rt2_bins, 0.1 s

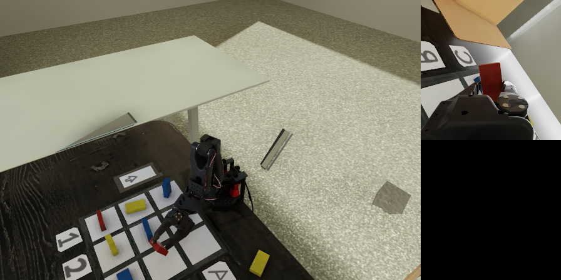R 215 112 81, 85 47 -24, 47 -49 73, 28. Camera 278 481 703, -36 -68 -64, -88 47 0

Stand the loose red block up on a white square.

0 128 128 128 93 110 139 255
